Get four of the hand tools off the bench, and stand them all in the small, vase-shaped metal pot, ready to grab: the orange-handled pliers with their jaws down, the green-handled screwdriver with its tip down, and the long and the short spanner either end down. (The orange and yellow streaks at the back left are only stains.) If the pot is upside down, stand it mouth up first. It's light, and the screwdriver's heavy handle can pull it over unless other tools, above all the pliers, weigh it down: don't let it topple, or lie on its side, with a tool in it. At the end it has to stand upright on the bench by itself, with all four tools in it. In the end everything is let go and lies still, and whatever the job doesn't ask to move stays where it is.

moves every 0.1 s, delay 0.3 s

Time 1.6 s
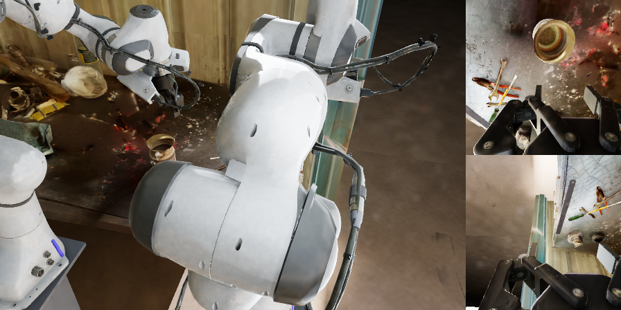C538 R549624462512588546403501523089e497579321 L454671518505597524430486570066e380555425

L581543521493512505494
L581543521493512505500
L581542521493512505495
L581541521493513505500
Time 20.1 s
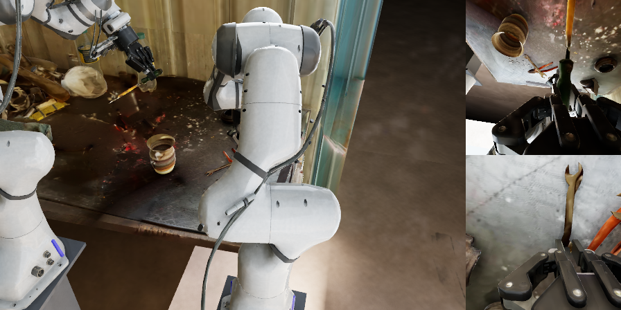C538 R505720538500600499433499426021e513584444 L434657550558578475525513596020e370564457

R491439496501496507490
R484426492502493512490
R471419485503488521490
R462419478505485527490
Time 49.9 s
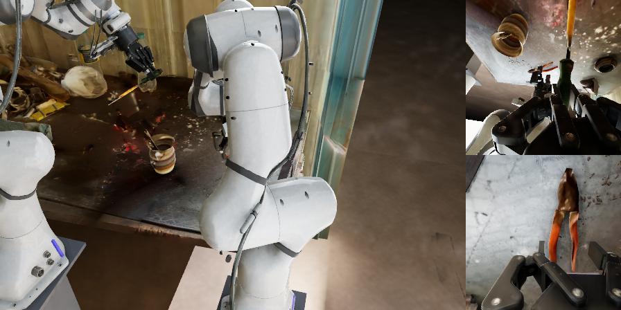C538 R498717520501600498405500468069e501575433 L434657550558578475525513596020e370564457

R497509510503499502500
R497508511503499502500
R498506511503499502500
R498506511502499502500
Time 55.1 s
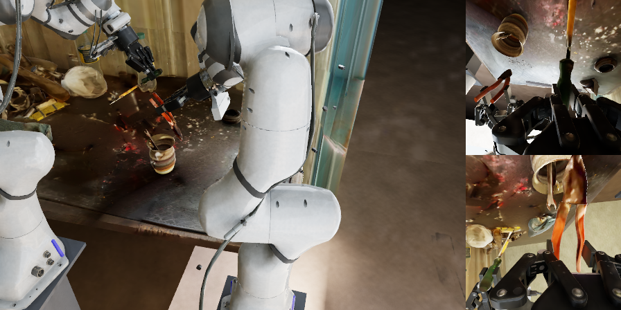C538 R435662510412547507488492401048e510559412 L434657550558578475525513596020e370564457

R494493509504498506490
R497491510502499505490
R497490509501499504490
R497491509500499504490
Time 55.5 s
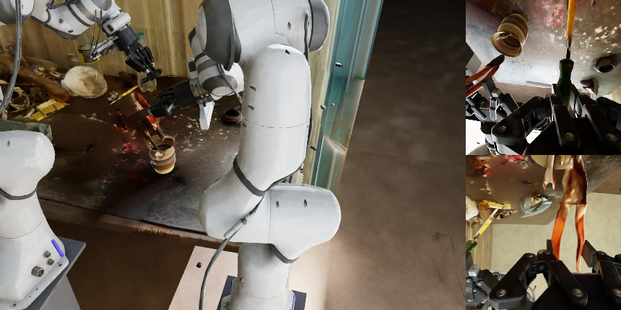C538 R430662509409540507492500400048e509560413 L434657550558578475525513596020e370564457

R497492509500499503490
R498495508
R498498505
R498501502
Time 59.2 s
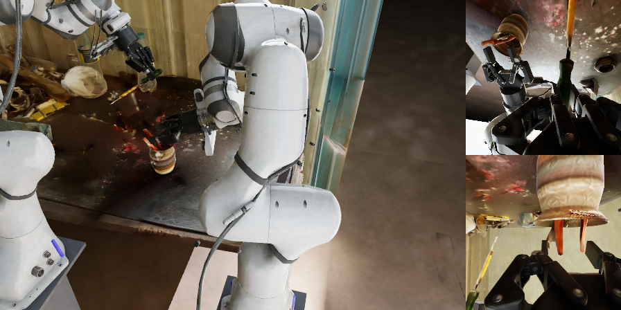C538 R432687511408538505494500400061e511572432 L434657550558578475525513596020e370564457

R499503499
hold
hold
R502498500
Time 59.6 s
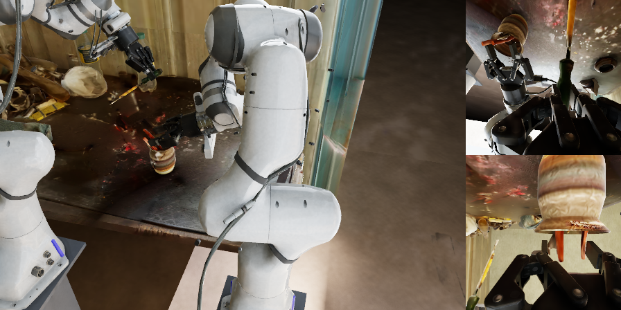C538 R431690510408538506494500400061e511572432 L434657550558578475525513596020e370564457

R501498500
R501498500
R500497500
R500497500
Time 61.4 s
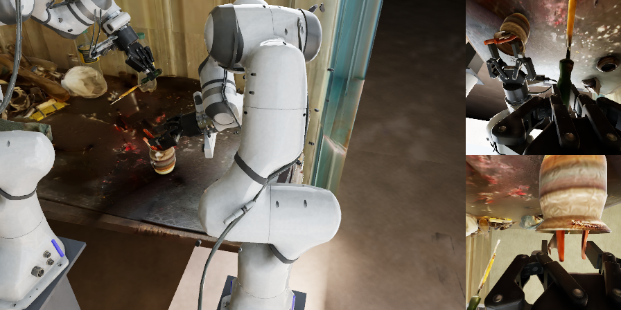C538 R433689512408539507493502400061e511571431 L435653547558575468530517594020e369565459

R546467480501501498500 L522442472480522475490
R552461469503502497500 L527452465479521472490
R555458459505503495500 L531460459478520470490
R557456449506503494500 L532477455478517469490
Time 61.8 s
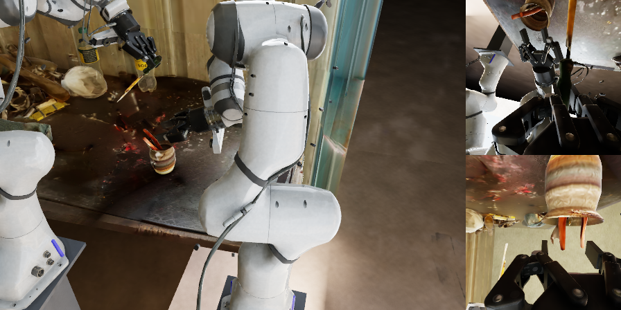C538 R444682511409539510491504401061e513566423 L440636537561554442554525580020e368569465

R557456442508503493500 L532489453479515469490
R555457436509504493500 L526502461482511474490
R554459434510504492500 L520509467485507478490
R553462431510504492500 L511508480490503486490
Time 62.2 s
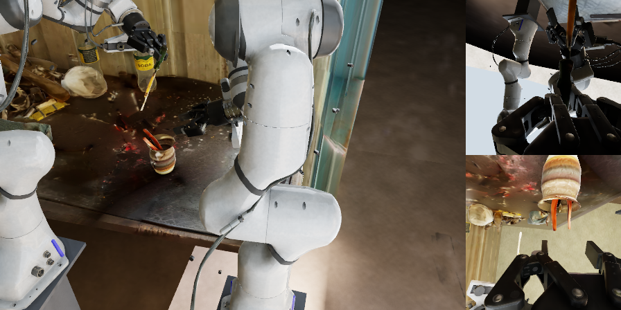C538 R458671503411542516486510401061e514558407 L449628524560525424573522564020e367575472

R552464430510504492500 L505503489494500492490
R552469431511504492500 L501498496498499496490
R551473432510504492500 L500495498
R544480441509504493500 L500494497
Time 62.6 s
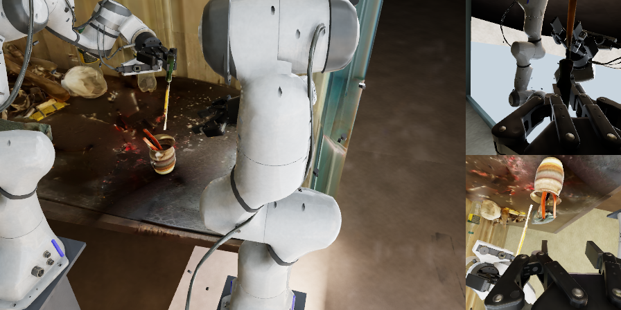C538 R474659487415546525482520404061e511553380 L454632517557504418581516557020e367580477

R537486451507503494500 L500495497
R523493467504502496500 L500497497
R513498480501501497500 L500499497
R506501489 L500500497
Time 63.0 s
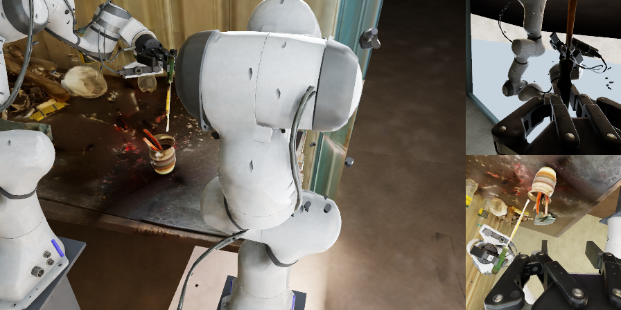C538 R488652472419547534479531407061e506557355 L454631517557503418581514557020e366581478

R505502494 L501500498
R506502496
R506502497498500498500
R505501498 L502501501
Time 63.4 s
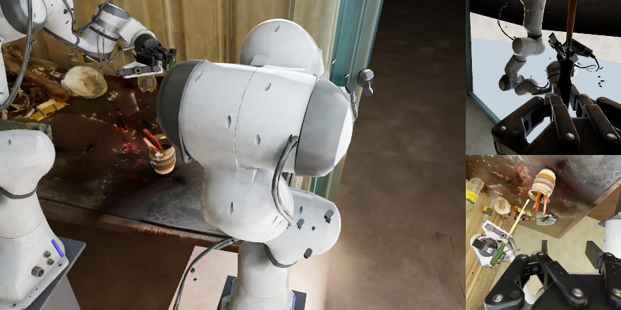C538 R490651467420547536479534408061e503560346 L454630516557502418581514557020e366580478

R503500500 L502502502
L501502502
L501502502
L501502501
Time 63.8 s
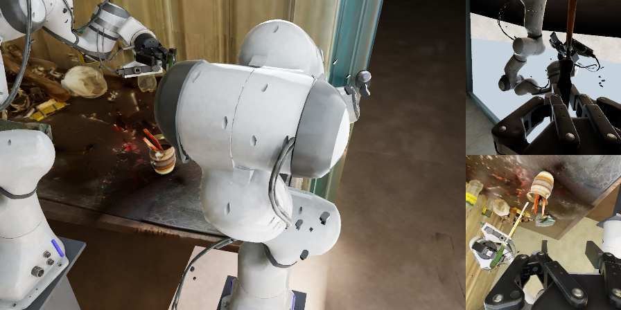C538 R491652466420549536479533408061e502560346 L454630516557503418581514557020e366580477

L500501501
hold
hold
hold
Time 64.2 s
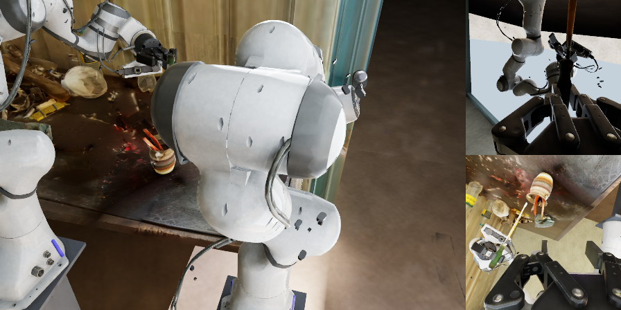C538 R491652466421549536479533408061e501561346 L454630516558503418580515558020e366580477

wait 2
L500505500500500501490
L500511500
L498521500500500502490
L497531500
L495539500
L494545500
L494547500500503501490
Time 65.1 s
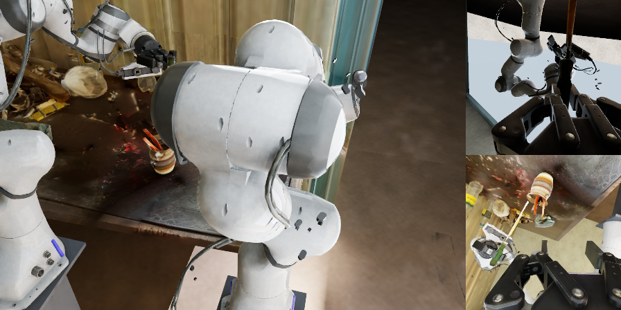C538 R491652467421549536479533408061e501561346 L454633516559504420579516559020e365580477

L495546500500504501490
L496542499501504500490
L496539499501504500490
L497534499502504500490
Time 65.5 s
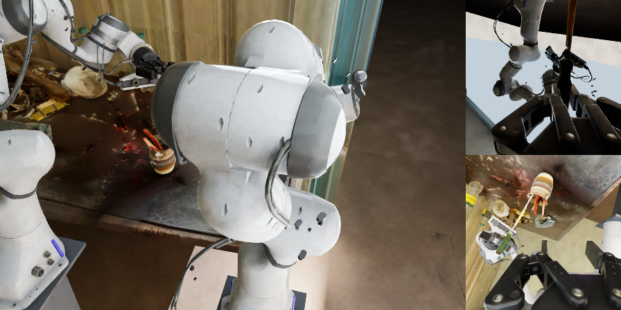C538 R491652467421549536479533408061e501561346 L452644516560503420578517560020e365583480

L496531498502503500490
L497529498502503500490
L497528497502504501490
L497526496502504501490
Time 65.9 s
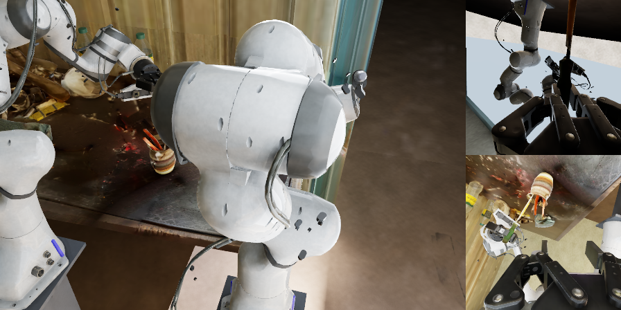C538 R491652467421549536479533408061e501561346 L451653516560503420578517560020e364587483

L498523496501504501490
L499518497501504500490
L499514497501504500490
L499512498502504500490
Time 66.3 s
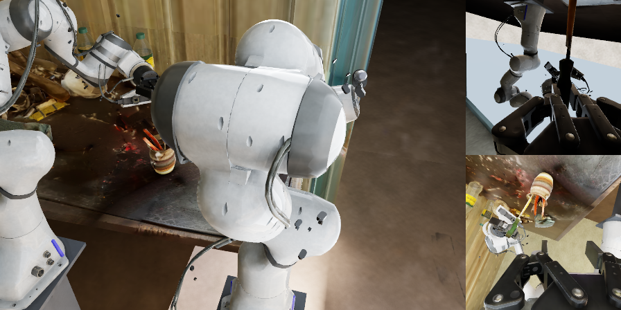C538 R491652467421549536479533408061e501560346 L450658516560503420578517560020e364589484

L499510498502504501490
L499510498502504501490
L499510498502504501490
L500508500502503500490
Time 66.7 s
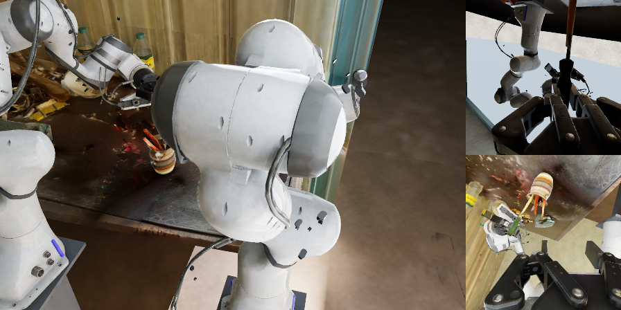C538 R491652467421549536479533408061e501560346 L450659516560503420579517560020e364590485

L501506501
L501503502
L500501502
hold
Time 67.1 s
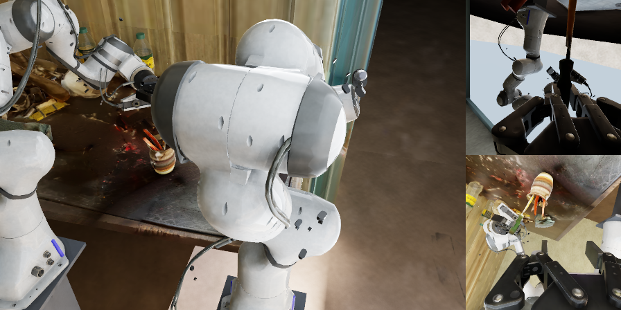C538 R491652467421549536479533408061e501560346 L450661515558505418580516558020e365590485

hold
L499498500
L499498499
L499498499
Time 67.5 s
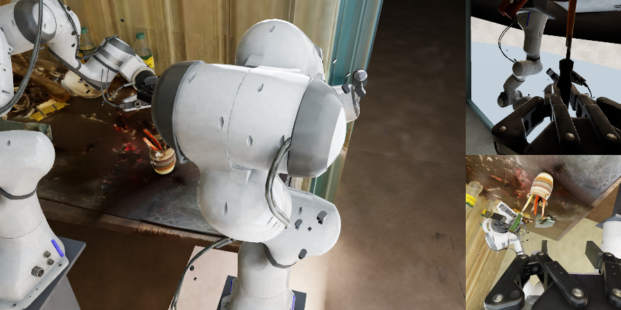C538 R491652467421549536479533408061e501560346 L450662515558505418580516558020e365591486

L499498499
L499498499
L499498499
L499498499
L499498499499500500540
L499498499499500500540
L499498499499500500540
L499499499499500500532
L500499500499500501523
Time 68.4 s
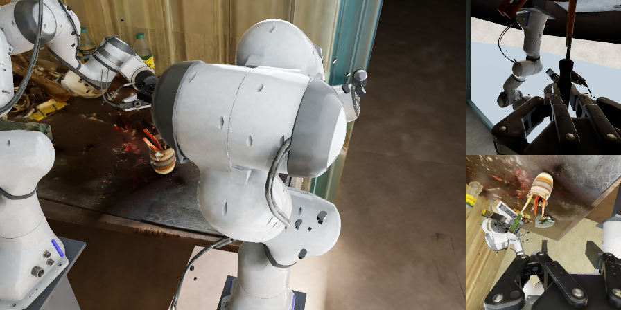C538 R491652467421549536479533408061e501560346 L450662515557505418580516557029e365591486

L500500500500500501513
hold
hold
hold
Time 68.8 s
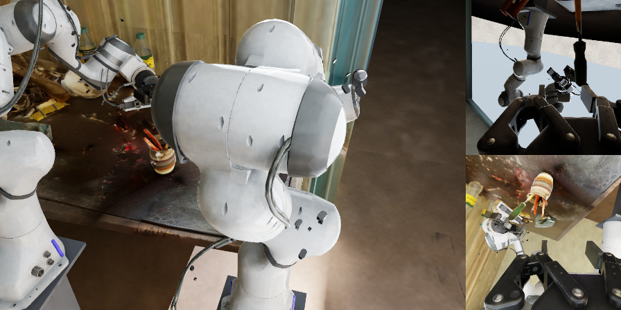C538 R491652467421549536479533408061e501560346 L450661515557504418581516557062e365591486

hold
hold
hold
hold
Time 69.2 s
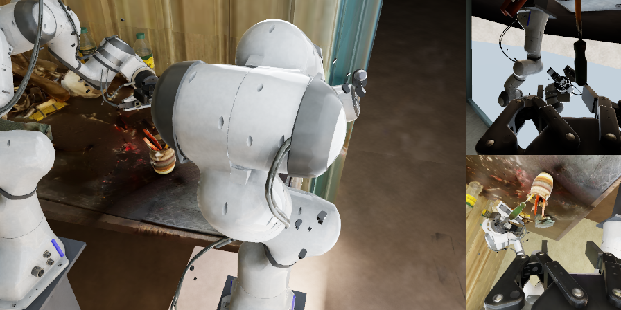C538 R491652467421549536479533408061e501560346 L450661515557504418581516557061e365591486

hold
L498500503
L495500506
L491499513
L486499518
L481495526
L477494533
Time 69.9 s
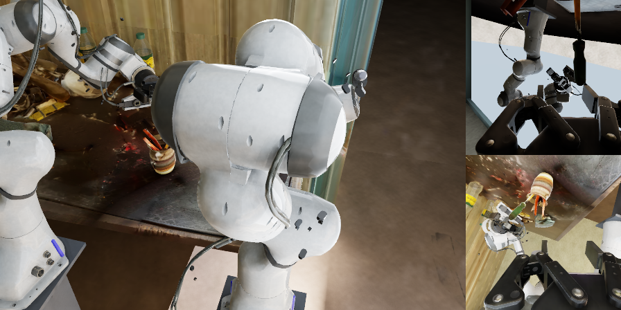C538 R491652467421549536479533408061e501560346 L449661516558505418580517558061e365592486

L474491539
L472490544498500498500
L475492540498501498500
L479495535498501498500
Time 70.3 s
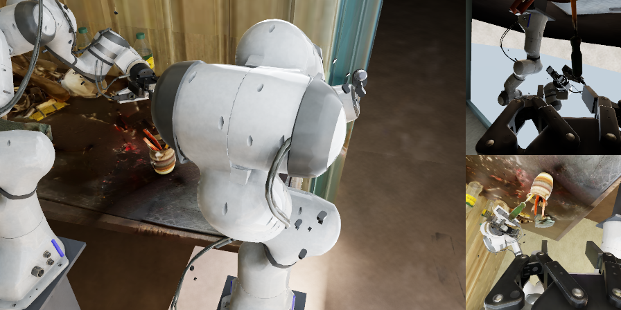C538 R491652467421549536479533408061e501560346 L443658524558507419580517558061e364594487

L487500523498501498500
L494504514498501498500
L498505507
L500505503
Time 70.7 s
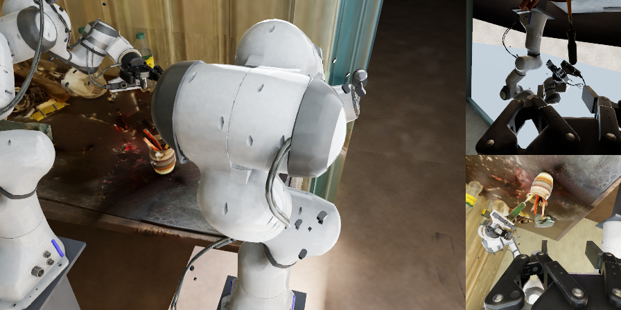C538 R491652467421549536479533408061e501560346 L436654534558506419579517559061e362600490

L501504502
L501504501
L501503501
L501503501
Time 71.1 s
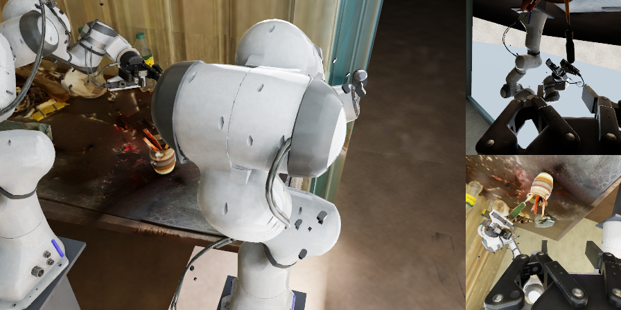C538 R491652467421549536479533408061e501560346 L435654535558505419579517558061e361603491

hold
hold
hold
hold
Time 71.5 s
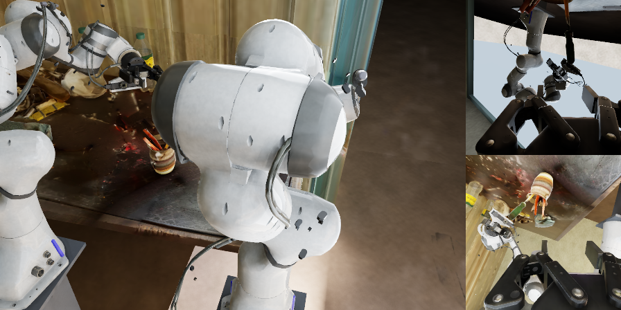C538 R491652467421549536479533408061e501560346 L435655536558504418580517558061e362605492

hold
hold
hold
hold
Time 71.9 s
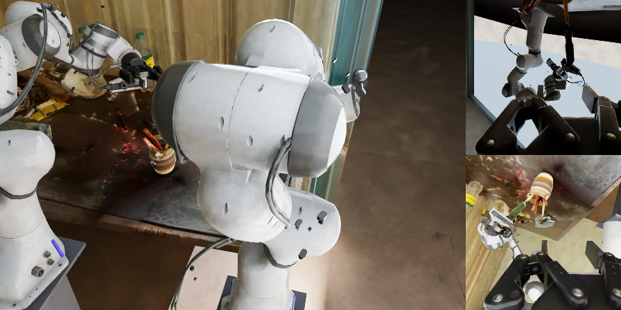C538 R491652467421549536479533408061e501560346 L435655536558504418580517557061e362605492

hold
hold
hold
hold
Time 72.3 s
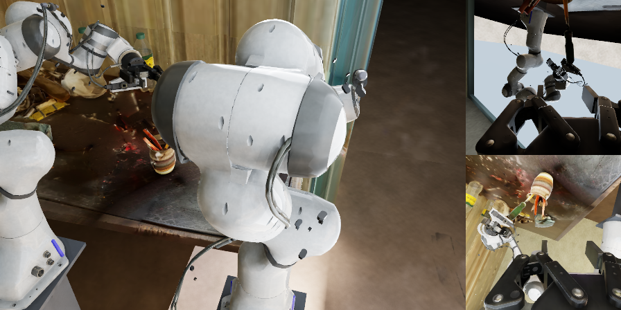C538 R491652467421549536479533408061e501560346 L435655536558504418580517557061e362605492

hold
hold
hold
hold
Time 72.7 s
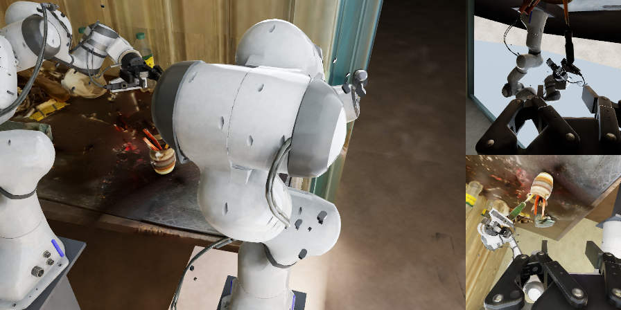C538 R491652467421549536479533408061e501560346 L435655536558504418580517557061e362605492

hold
hold
hold
hold
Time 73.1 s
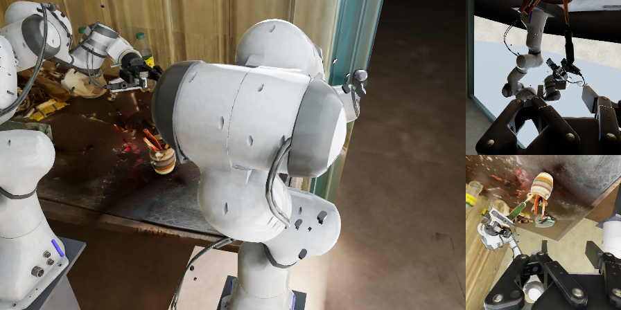C538 R491652467421549536479533408061e501560346 L435655536558504418580517557061e362605492

done
